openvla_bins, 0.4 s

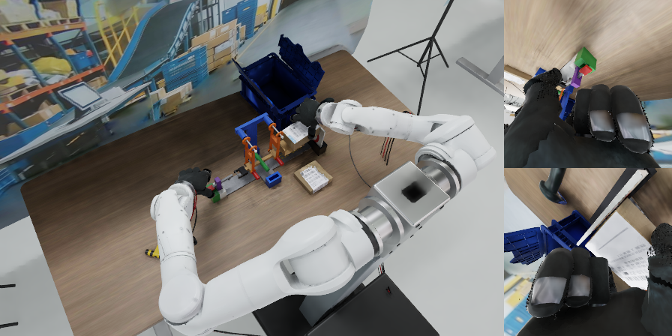R 205 -157 1333, 0 52 85, 57 71 -43, 58, tips -31 -96 195, -25 -183 195, -19 -128 102, 4 -122 105, 16 -120 95. L -153 70 1203, 50 38 78, -33 -75 57, 47, tips -28 105 196, -28 168 200, -21 118 118, -1 114 120, 10 115 110. Camera 1187, 0 -53 -85

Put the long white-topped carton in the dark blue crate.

127 120 115 128 128 128 148 128 128 128 128 128 128 128 128 128 128 128 128 128 128 128 128 128 128 128 128 128 123 128 128 128 128 128 128 128 128 128 128 128 128 128 128 128
